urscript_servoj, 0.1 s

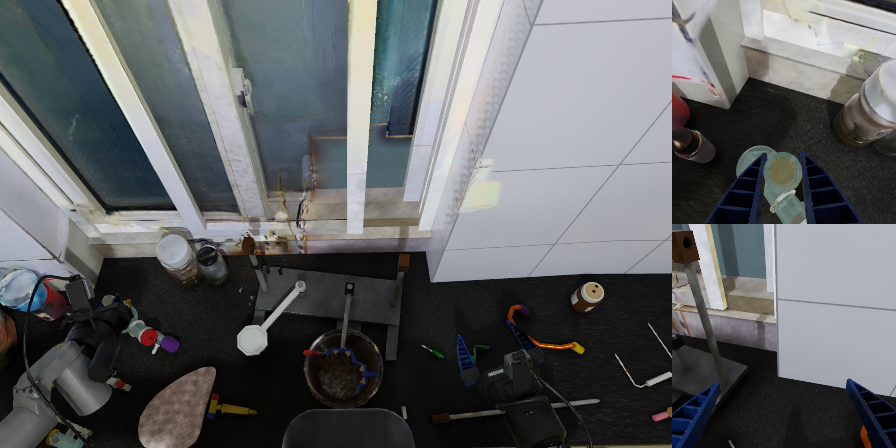R joints 28 -10 -31 -132 98 -49 33, 345 -320 208, 93 25 -26, 27 -96 3, 102. L joints 14 98 -7 -114 32 32 8, 438 484 185, 73 16 -67, 31 -94 11, 26. Camera 45 -24 1316, 45 1 -89, -1 -100 -2
servoj([0.4859, -0.1670, -0.5470, -2.3081, 1.7103, -0.8615, 0.5787]) # right
rq_move(0) # right
servoj([0.2419, 1.7140, -0.1183, -1.9975, 0.5502, 0.5581, 0.1469]) # left
rq_move(191) # left

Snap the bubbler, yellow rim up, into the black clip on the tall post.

servoj([0.2840, 1.8545, -0.0587, -2.1783, 0.5859, 0.4591, 0.1349]) # left
rq_move(255) # left
